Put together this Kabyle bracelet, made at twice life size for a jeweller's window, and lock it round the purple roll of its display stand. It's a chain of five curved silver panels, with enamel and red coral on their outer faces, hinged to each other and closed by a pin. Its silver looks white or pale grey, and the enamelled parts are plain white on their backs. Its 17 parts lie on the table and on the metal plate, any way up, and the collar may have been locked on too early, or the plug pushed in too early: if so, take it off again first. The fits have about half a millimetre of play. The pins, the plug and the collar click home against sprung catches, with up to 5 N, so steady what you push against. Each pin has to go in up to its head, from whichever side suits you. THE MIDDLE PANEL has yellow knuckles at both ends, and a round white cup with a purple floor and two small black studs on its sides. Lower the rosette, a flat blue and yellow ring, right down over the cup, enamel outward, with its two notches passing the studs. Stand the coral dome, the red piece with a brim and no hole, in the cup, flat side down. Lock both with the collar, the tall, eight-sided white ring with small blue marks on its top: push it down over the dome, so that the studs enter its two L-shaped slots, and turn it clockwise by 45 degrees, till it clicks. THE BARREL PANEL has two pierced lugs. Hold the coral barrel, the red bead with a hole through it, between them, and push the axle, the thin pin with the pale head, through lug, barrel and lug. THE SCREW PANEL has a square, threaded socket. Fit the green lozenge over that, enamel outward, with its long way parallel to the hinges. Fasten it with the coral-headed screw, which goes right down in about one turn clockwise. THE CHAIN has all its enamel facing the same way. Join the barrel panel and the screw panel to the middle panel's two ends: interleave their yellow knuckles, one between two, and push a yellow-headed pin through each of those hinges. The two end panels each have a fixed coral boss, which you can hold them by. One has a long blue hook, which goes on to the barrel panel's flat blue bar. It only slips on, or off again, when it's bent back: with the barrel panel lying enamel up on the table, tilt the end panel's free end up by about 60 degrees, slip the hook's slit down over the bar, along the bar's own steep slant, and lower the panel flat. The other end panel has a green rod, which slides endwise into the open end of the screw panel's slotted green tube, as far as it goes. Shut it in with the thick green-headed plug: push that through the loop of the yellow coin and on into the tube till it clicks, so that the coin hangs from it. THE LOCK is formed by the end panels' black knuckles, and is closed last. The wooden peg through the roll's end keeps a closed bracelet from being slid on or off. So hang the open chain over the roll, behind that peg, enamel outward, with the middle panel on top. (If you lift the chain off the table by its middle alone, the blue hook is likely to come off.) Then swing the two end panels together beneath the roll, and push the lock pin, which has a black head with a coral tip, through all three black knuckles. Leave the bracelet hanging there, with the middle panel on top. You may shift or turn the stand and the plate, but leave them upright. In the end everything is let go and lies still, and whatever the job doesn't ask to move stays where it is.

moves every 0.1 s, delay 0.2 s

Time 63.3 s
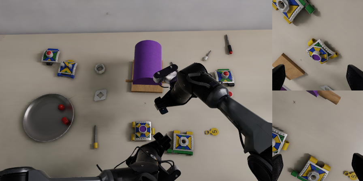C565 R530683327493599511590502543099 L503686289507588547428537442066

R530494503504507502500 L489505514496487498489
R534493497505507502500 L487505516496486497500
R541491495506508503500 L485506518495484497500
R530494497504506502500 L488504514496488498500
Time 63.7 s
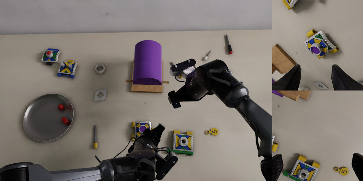C565 R541679328492598516594502534099 L500687295503589546437537432043

R526495489505502502500 L487505514496487498500
R525495480506500502500 L484505516496485497500
R527495476506500502500 L484505517496484497500
R524498472507499502500 L481506519496482497500
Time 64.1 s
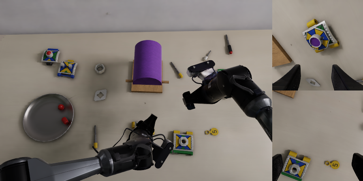C565 R550676324491597522595502530099 L496688301498590543448536423043

R522502468507497502500 L479506519495480496500
R517505472506497501500 L481506516496482496500
R516508471507497501500 L480506516496482496500
R516510469508497501500 L479506517496481496500
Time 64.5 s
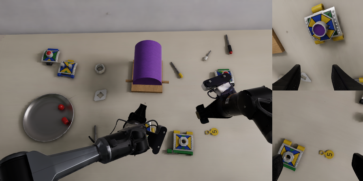C565 R558675313489595528595502533099 L489689308493592539465535413043

R514511472507498501500 L482506514496484497500
R508508484504499500500 L478506516495481496500
R504505496 L475506518495479495500
R502503501 L471506519495476495500
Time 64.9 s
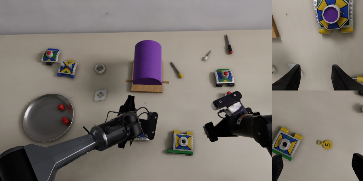C565 R562677304487593534594500535099 L483691313489593535482533407043

R502503502 L469507519495474495500
R502503502 L468507518495474494500
R502503501 L468507517496474494500
R501503501 L468506516496474494500
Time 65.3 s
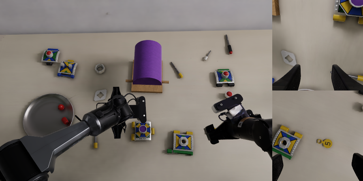C565 R562677304487593535594500535099 L474693320486595527509529405043

R501502501 L468506515496474494500
L468506514496474494500
L467506512496474494500
L467506511497474493500
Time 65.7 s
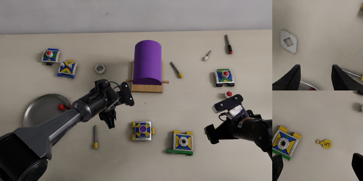C565 R562677304487593535594499535099 L463695326484597520537524410043

L467506510497475493500
L467506509497475493500
L468506508497475493500
L468505507498474493500
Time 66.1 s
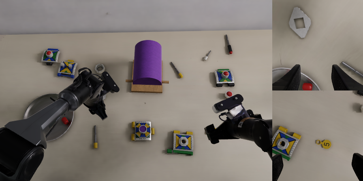C565 R562677304487593535594499535099 L451696330485598513561519423043

L468505507498474493500
L467505506498474493500
L467505506498474493500
L467504504498474493500
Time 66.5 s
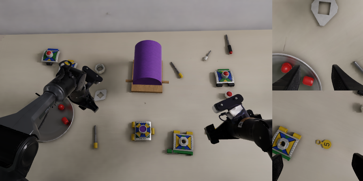C565 R562677304487593535594499535099 L440698333488599507581513443043

L468504503499474493500
L479503501499482495500
L481502500499484495500
L482502500499485495500
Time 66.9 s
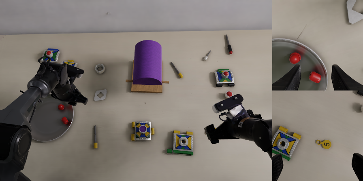C565 R562677304487593535594499535099 L429699334493600503594508467043

L482502500499484495500
L487502500499488497500
L490502499500490497500
L491501499500491497500
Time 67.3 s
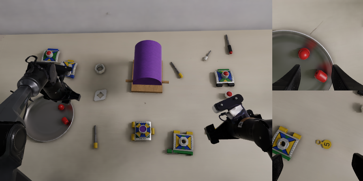C565 R562677304487593535594499535099 L423700335495600501598505481043

L491501499500492497500
L491501499500492497500
L492502499500492497500
L493502499500492497500
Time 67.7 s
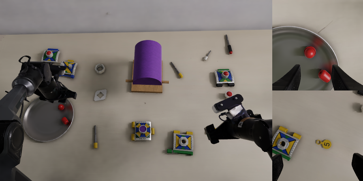C565 R562677304487593535594499535099 L420700335497600501599504487043

L493502499500492497500
L495502499500494497500
L498501500500496498500
L501501500500497498500
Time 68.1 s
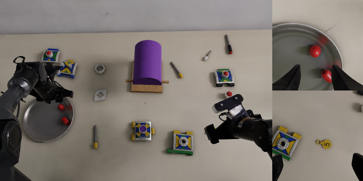C565 R562677304487593535594499535099 L418700335498600501600502494043

hold
hold
hold
hold
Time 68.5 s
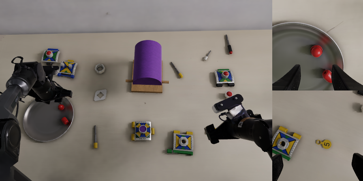C565 R562677304487593535594499535099 L418700334499600501600501496043

hold
hold
hold
hold
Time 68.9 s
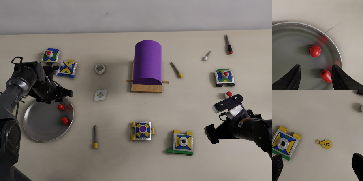C565 R562677304487593535594499535099 L418700334500600501600500497043

L499515500500503500500
L499530501500506500500
L499537500500507500500
L500538499500507500500
L500529499500505501500
